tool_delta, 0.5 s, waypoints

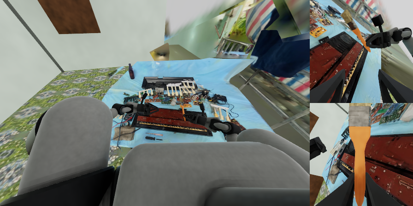R 218 514 366, -73 33 60, 61 72 34, 16. L 12 471 393, 99 15 4, 12 -57 -81, 51. Base. Camera 662, 0 72 69, 100 0 0

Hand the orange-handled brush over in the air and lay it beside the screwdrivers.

R491420573550510505484 L558493484492540476501
